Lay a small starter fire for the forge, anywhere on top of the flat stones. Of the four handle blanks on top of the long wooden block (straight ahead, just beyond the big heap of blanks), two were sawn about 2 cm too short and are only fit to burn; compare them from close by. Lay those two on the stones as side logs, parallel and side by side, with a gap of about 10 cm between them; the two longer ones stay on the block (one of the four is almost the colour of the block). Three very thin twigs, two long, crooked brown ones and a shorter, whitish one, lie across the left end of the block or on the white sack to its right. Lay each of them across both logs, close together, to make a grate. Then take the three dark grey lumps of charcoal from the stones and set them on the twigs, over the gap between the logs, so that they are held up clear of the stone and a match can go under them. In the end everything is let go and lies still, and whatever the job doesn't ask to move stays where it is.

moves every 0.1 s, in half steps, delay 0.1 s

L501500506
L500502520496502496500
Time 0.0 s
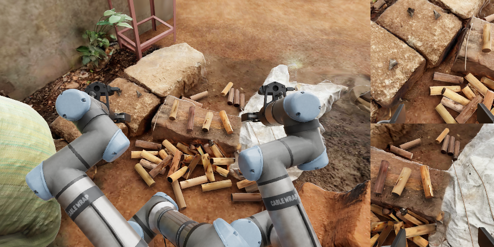C555 R570669377499587550600500503088 L435671374501588547600498503087

L500508546490504495500
L503514580481508492500
L512528617475510490500
L528550654467514489500
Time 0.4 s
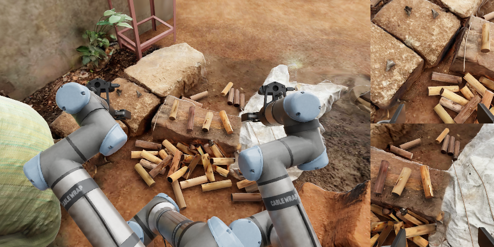C555 R570669377499587550600500503088 L435672380504591542600495501087

L551576688463516491500
L582606718457516496500
L574592674468514499500
L605616683466514503500
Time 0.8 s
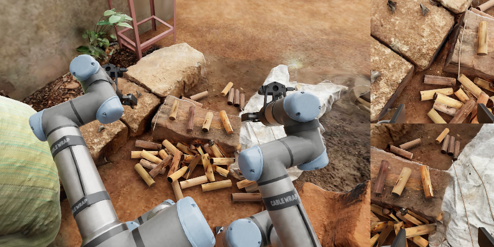C555 R570669377499587550600500503088 L442683405510596525599491495087

L635644687464514507500
L616620648472512506500
L646646654471514509500
L670666646473514512500
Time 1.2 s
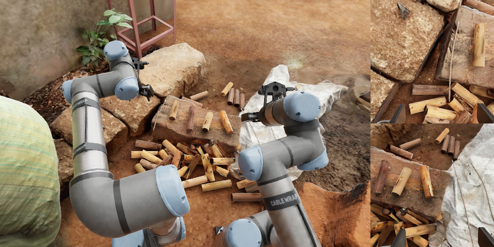C555 R570669377499587550600500503088 L455696422509599513599492491087

L640634612479512510500
L658648604479512512500
L660650588481512514500
L655644575483510514500
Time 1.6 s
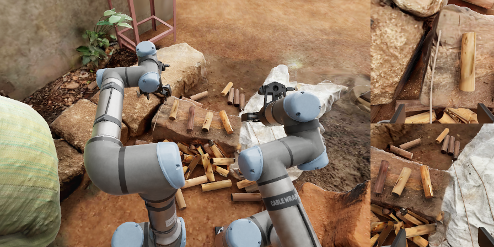C555 R570669377499587550600500503088 L473714437505600503599496487087

L630620557487508511500
L590584536493506509500
L554550521497504506500
L527526512
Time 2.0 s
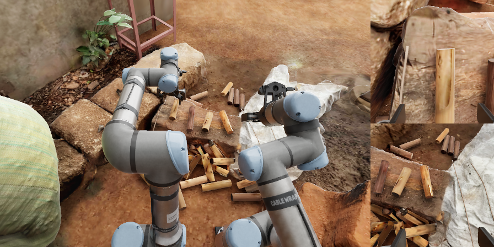C555 R570669377499587550600500503088 L487728443500600498599499483087

L513512507
L506506503
L502502502
hold
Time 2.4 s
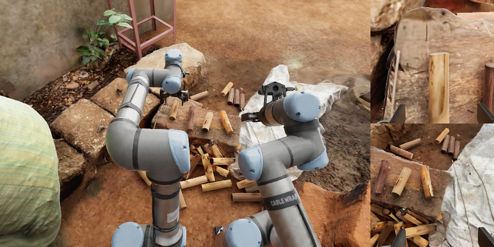C555 R570669377499587550600500503088 L489729443499600498599500483087

hold
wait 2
L498510500500500500460
L496518500500500500460
L496526498500500500460
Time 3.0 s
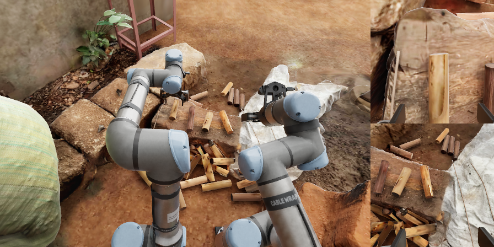C555 R570669377499587550600500503088 L489729444499600498599500483087

L494532497
L494530497498498500471
L494528497498498500486
L494526499
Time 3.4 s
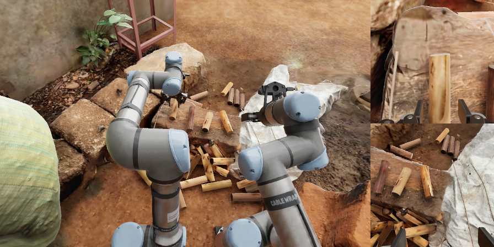C555 R570669377499587550600500503088 L489733443499600498599500483047

L496526498
L496524498
L496524498
L498522498
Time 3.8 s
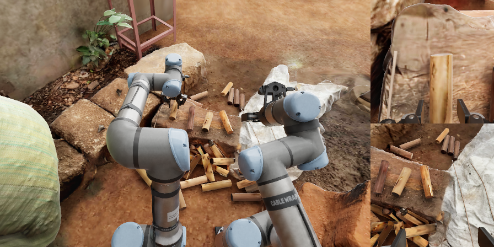C555 R570669377499587550600500503088 L488735443499600497599500483045

L498520498
L498518498
L498516498
L498514498
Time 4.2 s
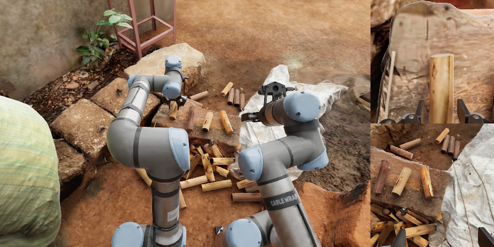C555 R570669377499587550600500503088 L488737443499600497599500483045

L498514498
L498512498
L498512498
L496512498
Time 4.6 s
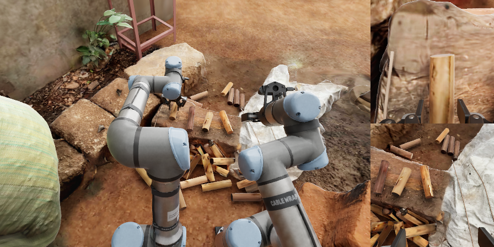C555 R570669377499587550600500503088 L488739443499600497599500483045

L496510498
L496510498
L498510500
L498510500
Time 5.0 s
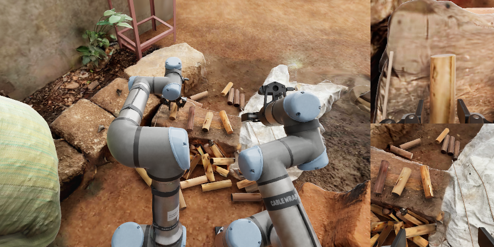C555 R570669377499587550600500503088 L488740443499600497599500484045

L498510500
L498510498
L498510498
L498510498
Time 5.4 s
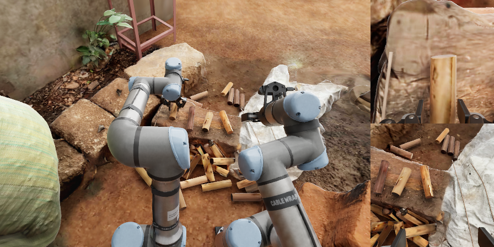C555 R570669377499587550600500503088 L488741443499600497599500484045

L498508498
L498506498
L498504498
hold
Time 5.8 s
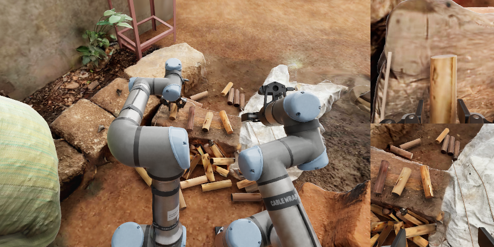C555 R570669377499587550600500503088 L488742443499600497599500484045

hold
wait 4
L500500500500500500460
L500500500500500500460
L500500500500500500460
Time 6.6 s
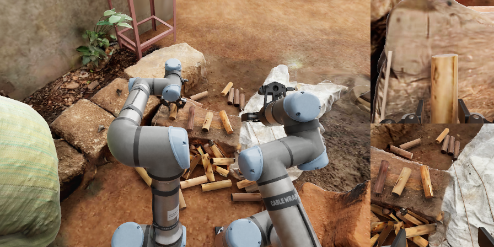C555 R570669377499587550600500503088 L488742443499600497599500484045

hold
L500500500500500500466
L500500500500500500466
L500500500500500500466
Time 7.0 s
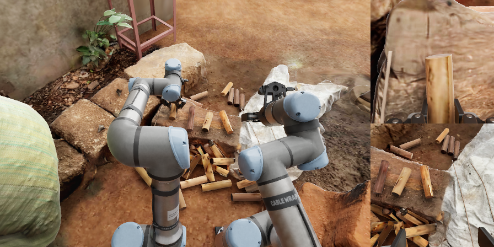C555 R570669377499587550600500503088 L488742443499600497599500484034

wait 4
L500488500
L500478500
L500466500
L500454502
L500446502
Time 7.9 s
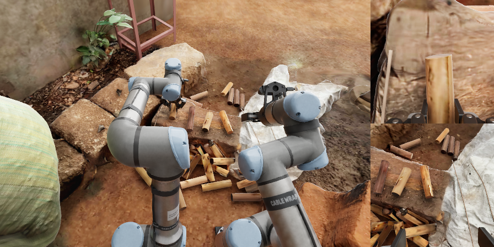C555 R570669377499587550600500503088 L488740443499600497599500484034

L500448502
L500448502
L500446502
L500456502
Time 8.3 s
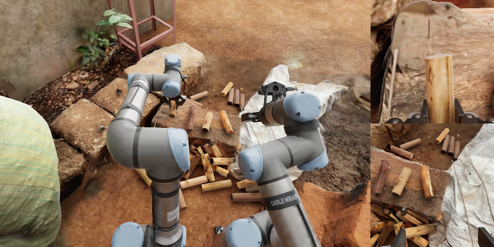C555 R570669377499587550600500503088 L488734443499600497599500484034

L500466502
L500478502
L500486502
L500490500
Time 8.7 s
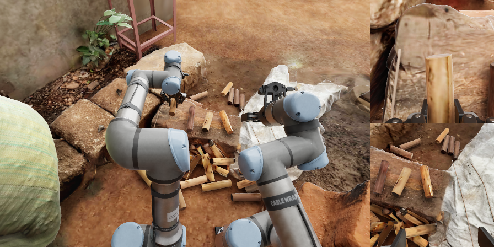C555 R570669377499587550600500503088 L488731443499600497599500484034

L500494500
hold
hold
hold
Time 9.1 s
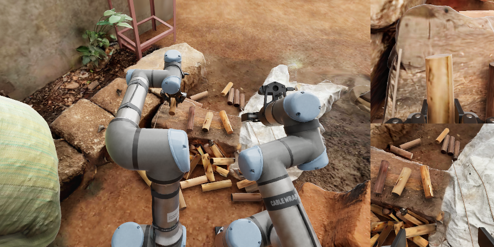C555 R570669377499587550600500503088 L488730443499600497599500484034

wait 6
L478504506
L416506524
L323510544
L216516557
L249514548
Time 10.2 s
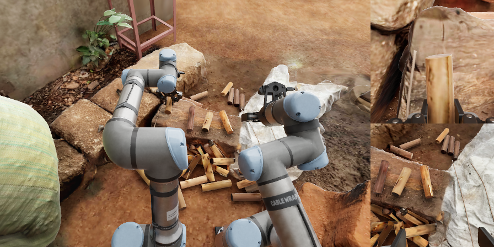C555 R570669377499587550600500503088 L475730447499600497599500484034

L178518539498498500490
L257514524
L191518505
L263516499
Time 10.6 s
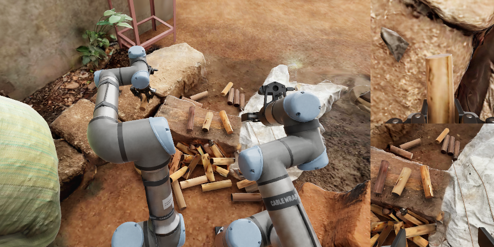C555 R570669377499587550600500503088 L440732451499600497599500484034

L205518478496498500490
L275514478
L237516457
L240518445
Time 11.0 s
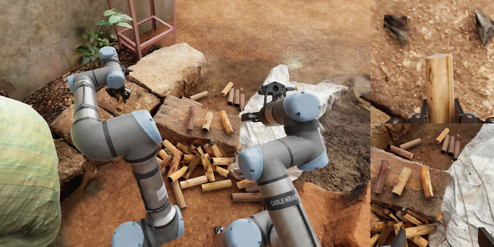C555 R570669377499587550600500503088 L405734449499600496599500485034

L295514452
L333512455
L395510469
L436506482
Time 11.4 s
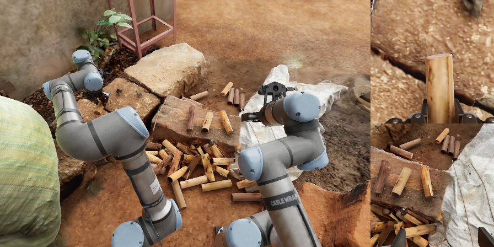C555 R570669377499587550600500503088 L384735444499600495599500485034

L465506491
L484504495
L492504499
L496502500
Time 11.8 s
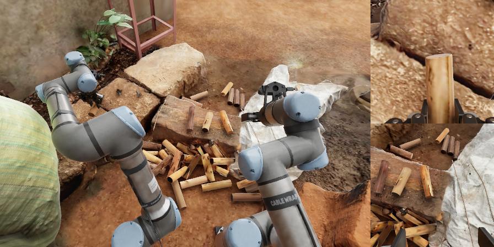C555 R570669377499587550600500503088 L380735442499600495599500485034

hold
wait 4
L500514498
L502526496
L502528496
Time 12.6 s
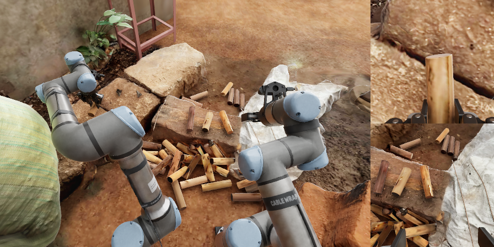C555 R570669377499587550600500503088 L380736442499600495599500485034

L502530496
L502526496
L500518498
L500512498
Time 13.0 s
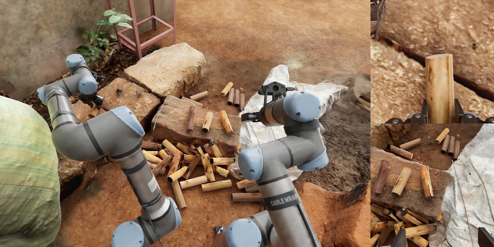C555 R570669377499587550600500503088 L380739442499600495599500485034

L500508498498500500514
L502504498498500500512
L502504498498500500512
L502502500500500500512
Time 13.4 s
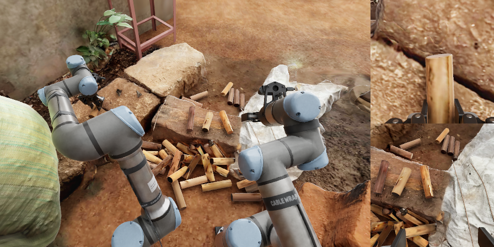C555 R570669377499587550600500503088 L380740442499600495599500485035

L502500500500500500510
hold
hold
hold
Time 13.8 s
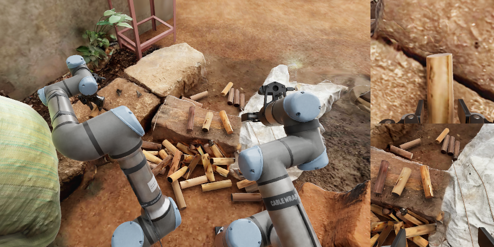C555 R570669377499587550600500503088 L380740442499600495599500485045

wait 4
L502488502
L500476502
L500464502
L498452502
L498448500
L498448500
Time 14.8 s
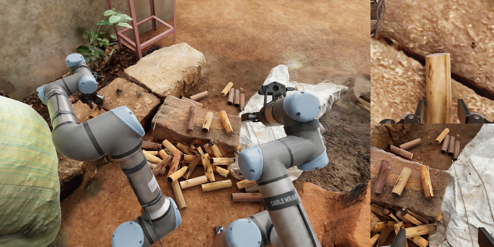C555 R570669377499587550600500503088 L380737442499600494599500485045

L498448500500500500510
L498448500500500500510
L498456500500500500510
L498468500500500500510
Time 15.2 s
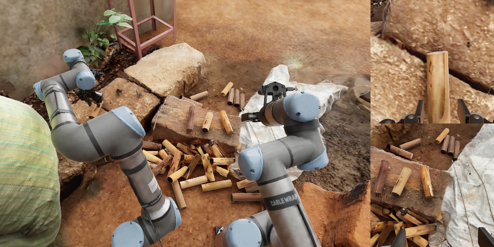C555 R570669377499587550600500503088 L380731442499600494599500485055

L498478500
L498486500
L498492500
L498494500
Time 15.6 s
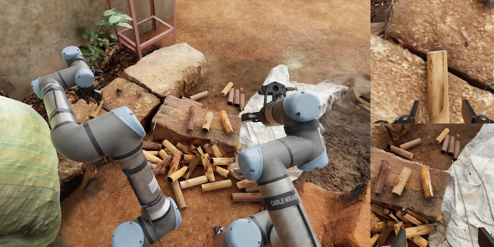C555 R570669377499587550600500503088 L380729442499600494599500485055

hold
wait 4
L515502507
L560504521
L630506543502504500500
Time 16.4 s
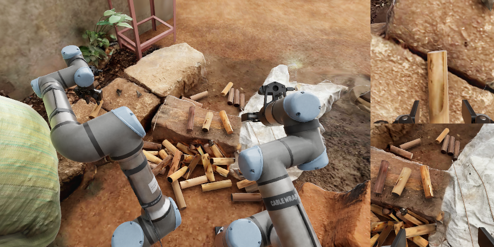C555 R570669377499587550600500503088 L381728442499600494599500485055

L716508563502506500500
L800512572502510500500
L756510555502508500500
L811512547502510500500
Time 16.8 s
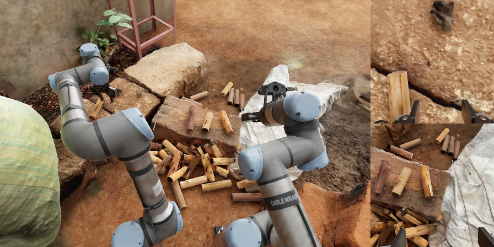C555 R570669377499587550600500503088 L407729450499600495598500482055

L733508527502506500500
L799510516502508500500
L729508506502506500500
L800512489502508500500
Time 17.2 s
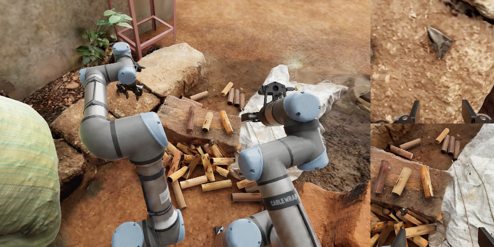C555 R570669377499587550600500503088 L439730454499600496598500479055

L734510485502508500500
L798512461502510500500
L730510463502508500500
L783512435502508500500
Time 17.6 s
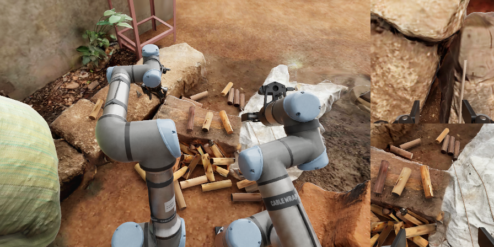C555 R570669377499587550600500503088 L471731451499600497597500476055

L716510445502506500500
L760510417502508500500
L695508432502506500500
L725510410500508498500
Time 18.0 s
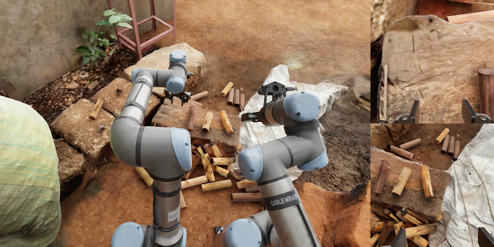C555 R570669377499587550600500503088 L500732444499600498596501473055

L730510395500508498500
L681508412500506498500
L667508411
L626506427
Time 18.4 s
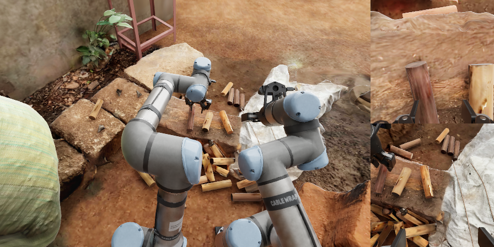C555 R570669377499587550600500503088 L526733432500600498595500470055

L588506448
L555504465
L530504481
L515502489
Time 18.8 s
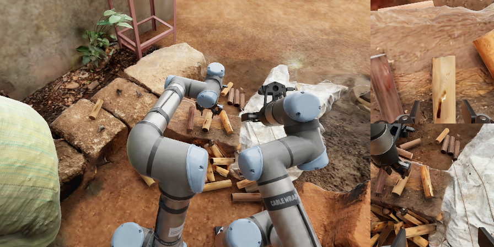C555 R570669377499587550600500503088 L534733427500600499595500470055

L507502493
L504502496
L502502498
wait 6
L502528502
L502574504
L501598506500496500500
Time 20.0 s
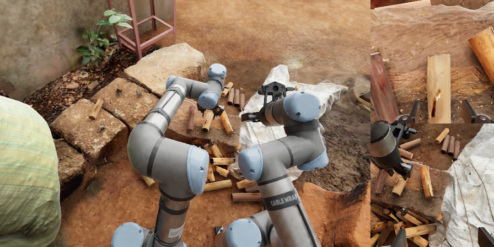C555 R570669377499587550600500503088 L535735427500600499595500470055

L500588504
L500564504
L498538502
L498520502
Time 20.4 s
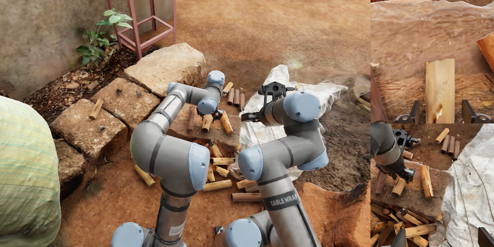C555 R570669377499587550600500503088 L535744427500600499596500471055

L498512500
L498506500
L498506500
L498504500
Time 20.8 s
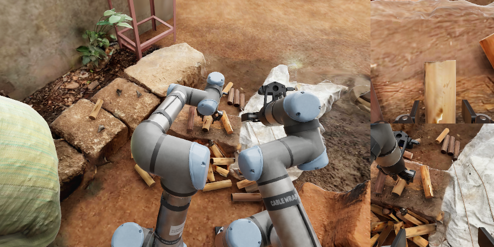C555 R570669377499587550600500503088 L535745427500600499596500471055

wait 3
L500502502500500500460
L500502502500500500460
L500502502500500500460
L500500500
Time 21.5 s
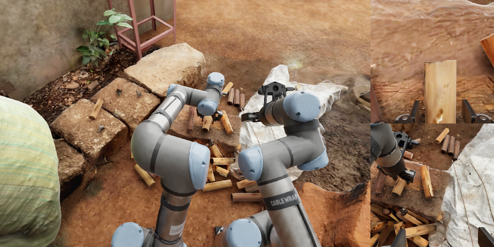C555 R570669377499587550600500503088 L535746427500600499596500471042

L500500500500500500460
L500500500500500500464
L500500500500500500464
L500500500500500500464
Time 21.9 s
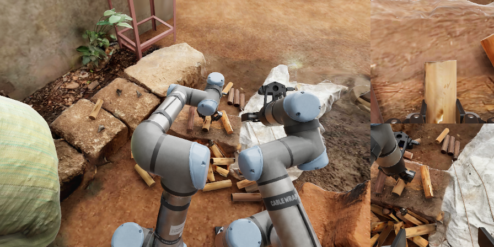C555 R570669377499587550600500503088 L535746427500600499596500471036

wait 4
L500486500
L500474500
L500470500
L500460502
L500452502
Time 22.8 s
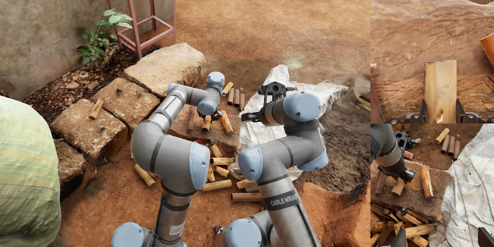C555 R570669377499587550600500503088 L535744427500600498596500471036

L500450502
L500446502
L500444500
L500454500
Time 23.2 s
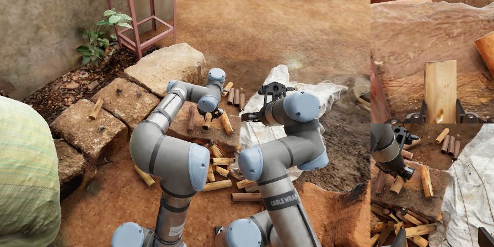C555 R570669377499587550600500503088 L535739427500600498596500471036

L500454500
L500454500
L500452500
L500462500
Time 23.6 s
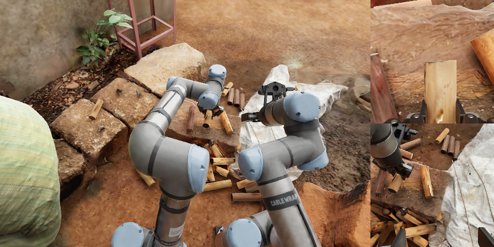C555 R570669377499587550600500503088 L535734427500600498596500471036

L500470500
L500480502
L500486502
L500490502
